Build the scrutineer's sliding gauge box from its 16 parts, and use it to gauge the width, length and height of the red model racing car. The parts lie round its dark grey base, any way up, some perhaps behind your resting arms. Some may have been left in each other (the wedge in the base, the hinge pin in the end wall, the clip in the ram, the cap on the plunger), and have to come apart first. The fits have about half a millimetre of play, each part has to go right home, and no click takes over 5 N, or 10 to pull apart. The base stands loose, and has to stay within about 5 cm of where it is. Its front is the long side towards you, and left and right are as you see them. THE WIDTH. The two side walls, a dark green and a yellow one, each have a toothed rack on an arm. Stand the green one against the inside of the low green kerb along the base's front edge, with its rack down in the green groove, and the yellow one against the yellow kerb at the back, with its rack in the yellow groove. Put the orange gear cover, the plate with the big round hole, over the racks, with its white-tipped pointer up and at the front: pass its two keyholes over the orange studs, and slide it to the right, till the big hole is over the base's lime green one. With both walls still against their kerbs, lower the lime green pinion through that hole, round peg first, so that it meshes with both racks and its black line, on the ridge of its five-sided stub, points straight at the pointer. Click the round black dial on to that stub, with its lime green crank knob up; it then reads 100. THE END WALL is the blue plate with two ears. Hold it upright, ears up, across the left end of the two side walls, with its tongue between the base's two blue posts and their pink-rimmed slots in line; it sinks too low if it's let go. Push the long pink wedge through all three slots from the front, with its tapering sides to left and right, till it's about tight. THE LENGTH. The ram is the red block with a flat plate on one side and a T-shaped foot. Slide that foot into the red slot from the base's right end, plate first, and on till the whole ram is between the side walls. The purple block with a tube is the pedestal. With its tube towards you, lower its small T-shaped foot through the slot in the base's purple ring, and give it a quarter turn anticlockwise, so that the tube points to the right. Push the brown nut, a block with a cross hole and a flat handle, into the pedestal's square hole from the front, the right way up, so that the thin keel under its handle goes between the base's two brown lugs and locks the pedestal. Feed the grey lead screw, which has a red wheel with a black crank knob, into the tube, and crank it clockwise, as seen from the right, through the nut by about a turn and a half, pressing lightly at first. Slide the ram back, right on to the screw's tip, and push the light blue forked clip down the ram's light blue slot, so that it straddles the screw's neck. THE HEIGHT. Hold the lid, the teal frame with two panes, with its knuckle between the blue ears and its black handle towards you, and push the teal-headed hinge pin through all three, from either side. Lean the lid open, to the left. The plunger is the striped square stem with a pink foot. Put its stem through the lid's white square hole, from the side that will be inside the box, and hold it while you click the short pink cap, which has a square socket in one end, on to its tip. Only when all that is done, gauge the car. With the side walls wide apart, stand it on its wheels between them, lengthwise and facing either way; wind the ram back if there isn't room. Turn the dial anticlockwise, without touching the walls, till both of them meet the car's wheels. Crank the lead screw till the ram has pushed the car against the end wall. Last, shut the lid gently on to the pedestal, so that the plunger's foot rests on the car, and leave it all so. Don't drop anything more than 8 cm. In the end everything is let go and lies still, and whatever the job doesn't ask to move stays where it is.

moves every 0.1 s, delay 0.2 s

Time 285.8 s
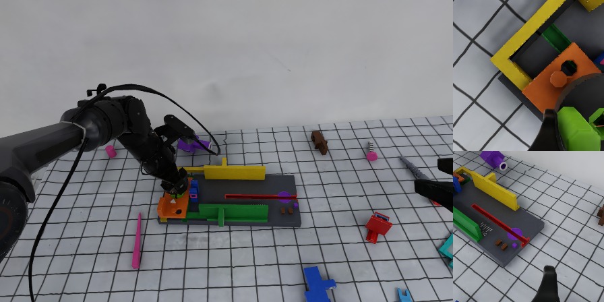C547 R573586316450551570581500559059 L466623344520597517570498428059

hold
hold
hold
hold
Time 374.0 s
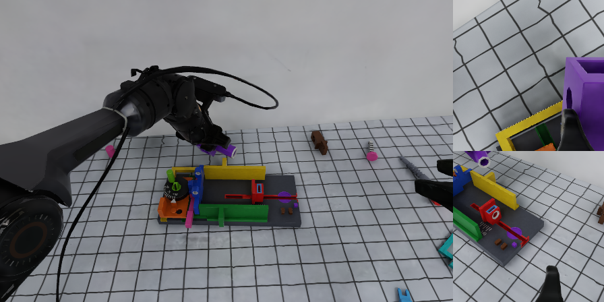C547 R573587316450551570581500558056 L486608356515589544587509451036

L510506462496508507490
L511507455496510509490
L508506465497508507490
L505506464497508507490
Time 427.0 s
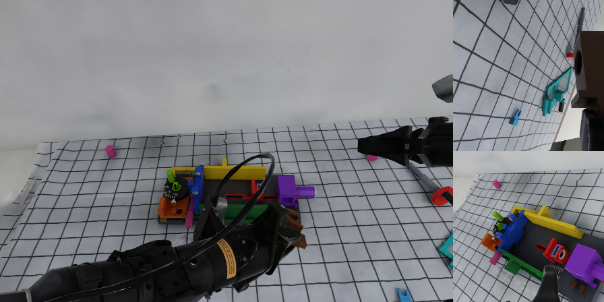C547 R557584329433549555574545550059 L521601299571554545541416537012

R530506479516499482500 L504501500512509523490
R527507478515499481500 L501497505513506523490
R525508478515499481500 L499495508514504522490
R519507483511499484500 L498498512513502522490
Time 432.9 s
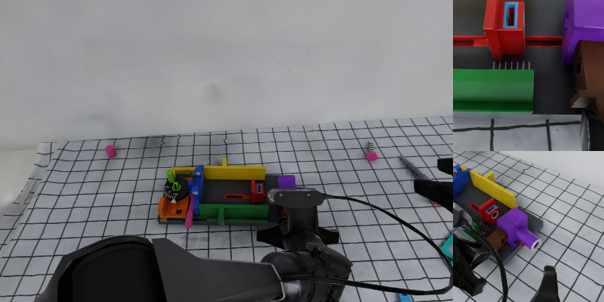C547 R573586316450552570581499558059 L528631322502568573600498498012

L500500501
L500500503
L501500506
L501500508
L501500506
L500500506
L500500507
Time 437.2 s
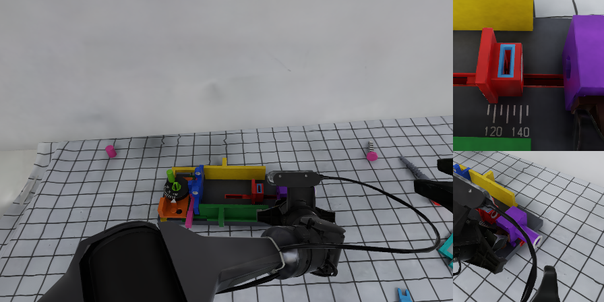C547 R575587317451554568582501558057 L528631332502569573600499499020

R534526521482509495493 L499486482
R526519516487507495500 L498486481
R527519516488507494494 L492485482498500501500
R528520517488507494494 L485485484496499502500
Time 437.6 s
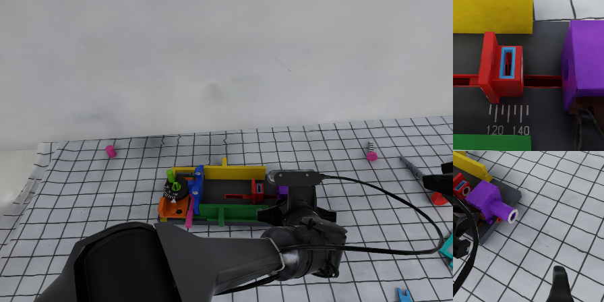C547 R586597324459570559587510548046 L528627330502568573600498499020

R527519517489507494500 L482487487496498503500
R529520517489508493493 L473487493494498504511
R529521518490507493494 L464488499493497506511
R531522519490508492500 L456488503492497507506
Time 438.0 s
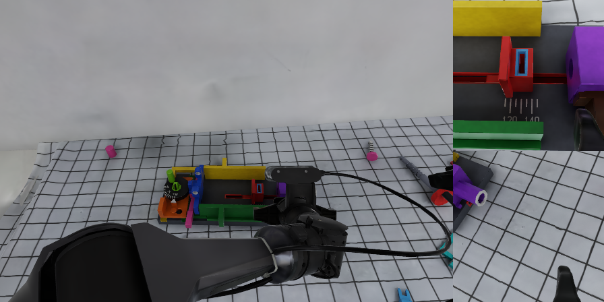C547 R594604329467579552591512540037 L524622329500570571600501499027

R532522520491508492500 L453488503491497507509
R532521520492508492500 L453488501490498506509
R532521520492508491500 L454489499489499505505
R522514515495505493500 L468493495492499504500
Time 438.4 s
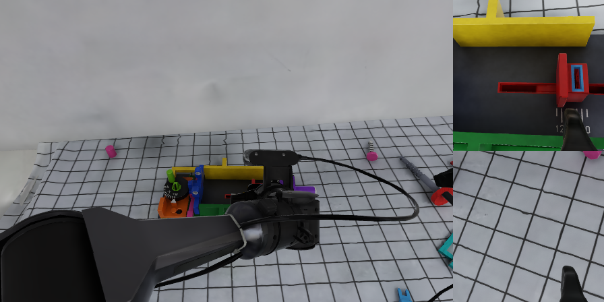C547 R603612334475586545594511532036 L511618332493575566600507502038

R521513515496505493500 L468493493492500503509
R523514517496505492500 L465492491491500503509
R527517520495506491500 L460490490489501503505
R521512515497505493500 L469493491491500502500
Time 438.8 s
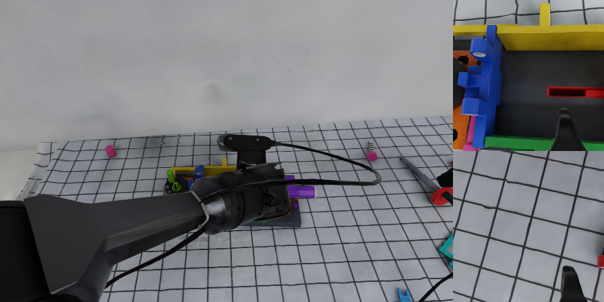C547 R610618338482590540596507526036 L500615334490579560599511502046

R516507512499504494500 L469493488491501501509
R512503511500503495500 L466493485490502500509
R511503512500502495500 L462490483489503500505
R509501509500502496500 L472493486492502499500
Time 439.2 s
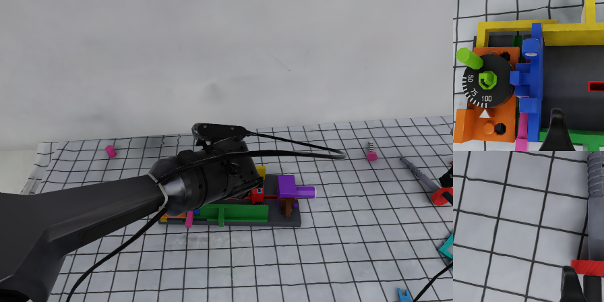C547 R615623341489593536598504521036 L489611333489584553599513501054

R506499507501501497500 L473492483492504498505
R504496505502500497500 L470492480491505497505
R503495505502500497500 L465489477490506497500
R502495505502500497500 L476492481493504497500
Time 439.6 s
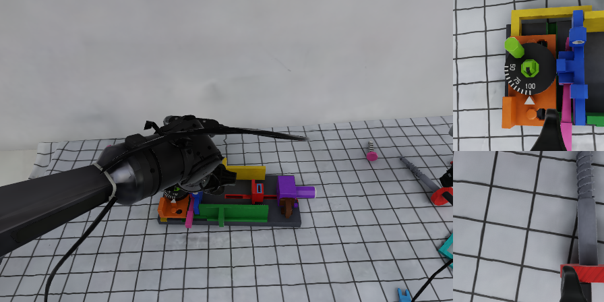C547 R617625342491593534598503519036 L478607331490588546599512497059

R502495505502500497500 L478492478493506496500
R502496504 L476491475494508495500
R501496503 L472488472493510494500
R501497502 L472488468494512492500
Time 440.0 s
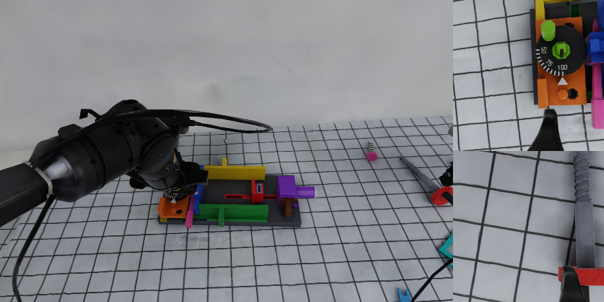C547 R617625343492593535598501519036 L468603327496591541599509491059

R500497501 L474491464494514491500
R500498501 L485496471496512492500
L489501472496513491500
L490505472496514490500
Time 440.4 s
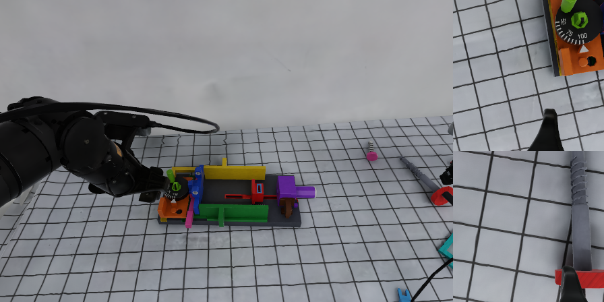C547 R617624343493593536598500519036 L456598319507593536598501479059

L490508473497517488500
L493509475499518487500
L498506480504518485500
L500503484508517485500
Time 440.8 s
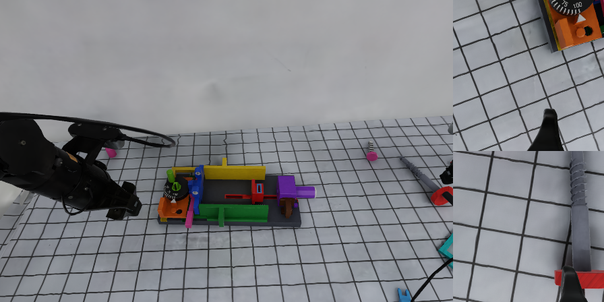C547 R617624343493593536598500519036 L450599312522593531593490465059

L501497491513515485500
L500494495517514486500
L499490499520511489500
L498488502522509491500
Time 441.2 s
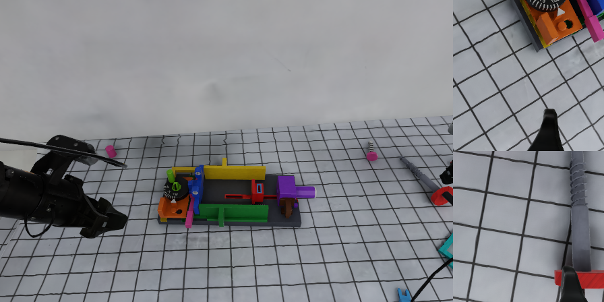C547 R617624343493593536598500519036 L446599310540584537585482450059

L502490501516506493500
L503491501513504495500
L503492501511502496500
L502492501511502496500
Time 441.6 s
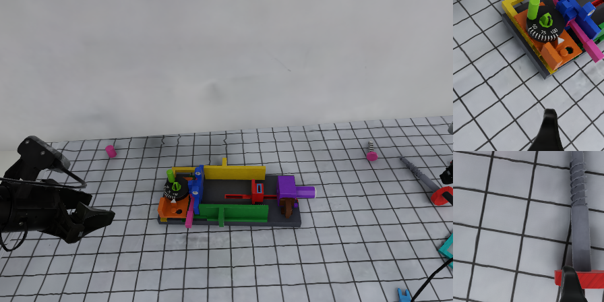C547 R617624343493593536598500519036 L443596311547572550580489441059

L502492501510502496500
L504493500508501496500
L504494500508501497500
L504494500508501497500
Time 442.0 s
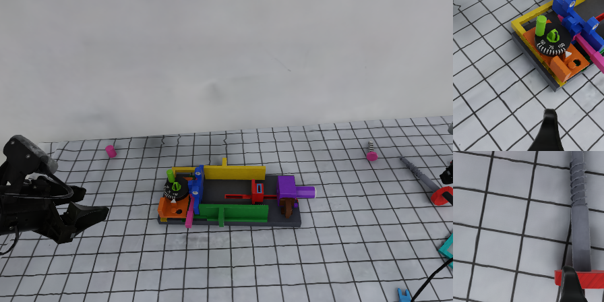C547 R617624343493593536598500519036 L441594312548567556579494439059

L505495499507501497500
L507496499504501497500
L508497498502501496500
L509498498501501496500
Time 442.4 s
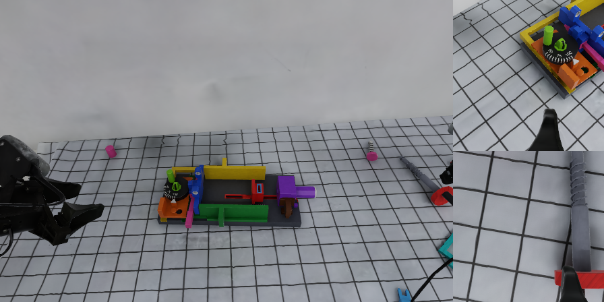C547 R617624343493593536598500519036 L439593312548564560579499439059

L509498498501500496500
L509498498501500496500
L507499498501500497500
L505499498
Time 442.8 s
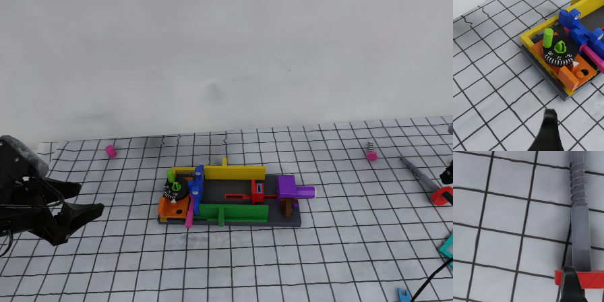C547 R617624343493593536598500519036 L440593312548563561579498439059

L503500499
L502500499
hold
hold
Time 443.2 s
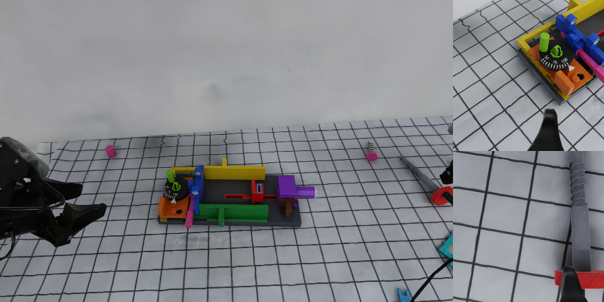C547 R617624343493593536598500519036 L441593312549561562580497439059

R500503501
R500507503
R499517507
R499526510
R498533512
R497535513
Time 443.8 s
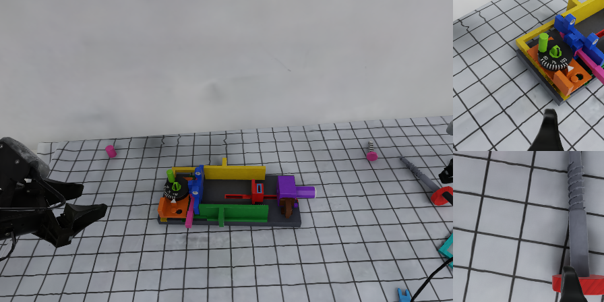C547 R618627345494593537598499519036 L441593312549561562579497439059

R497530512
R497525511501499501500
R498517507
R498512505
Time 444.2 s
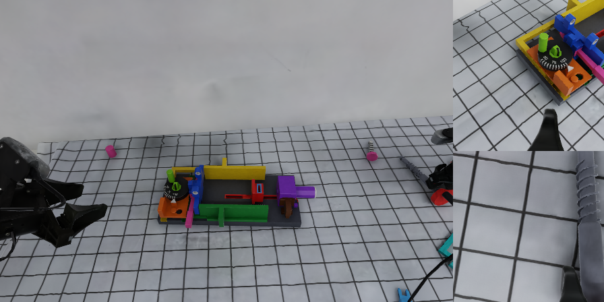C547 R617637349494593537598499519036 L441593312549561562579497439059

R498508502
R498506500
R498505500
R498505499
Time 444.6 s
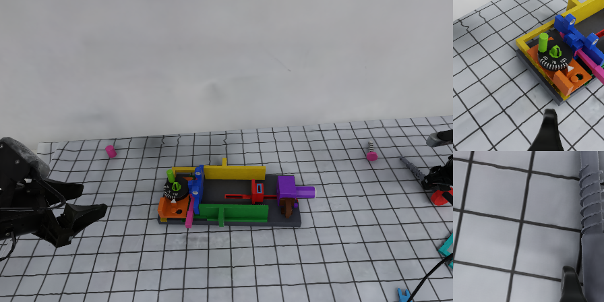C547 R617638350494593537598499519036 L441593312549561562579497439059

R498505499499500501464
R498505499499500501464
R499504499499500501479
R499503499499500501485
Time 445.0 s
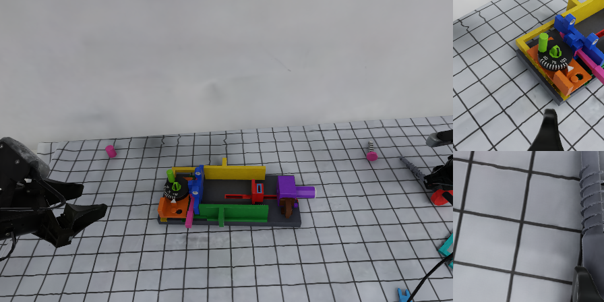C547 R617639350494593537598499519016 L441593312549561562579497439059

R499503499499500501485
R499503499499500500485
R499497499
R499492498
R499483498
R500474498
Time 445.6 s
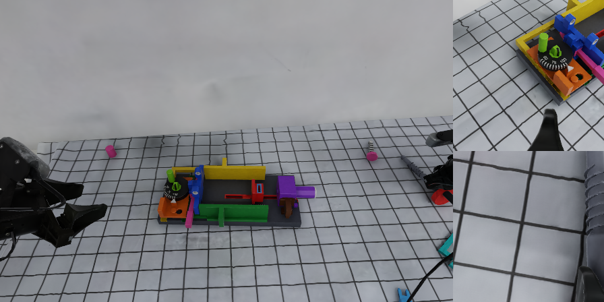C547 R617638350494593537598499519016 L441593312549561562579497439059

R500475499
R501480499
R501487499
R501490499
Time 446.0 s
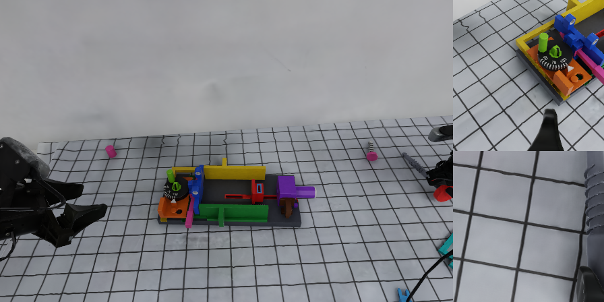C547 R616635350493593536598500519016 L441593312549561562579497439059

R501490499
R501490499
R501492500
R501495500
